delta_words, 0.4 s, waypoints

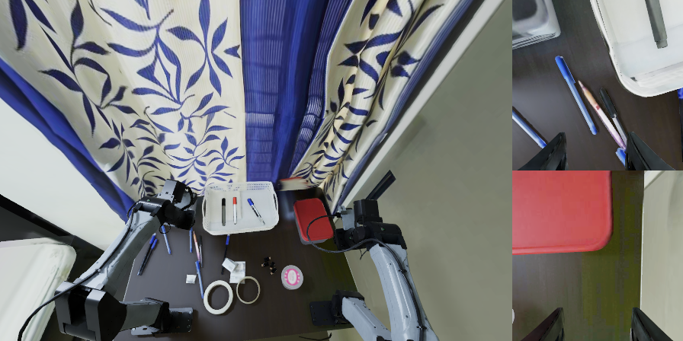R 306 722 263, -3 95 29, 100 1 9, 44. L -265 730 338, 6 96 28, 98 0 -20, 40. Camera 901, 0 78 63, 100 0 0

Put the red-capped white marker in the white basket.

R right 0 open 1 L up 4 near 3 tipaway 0 open 1
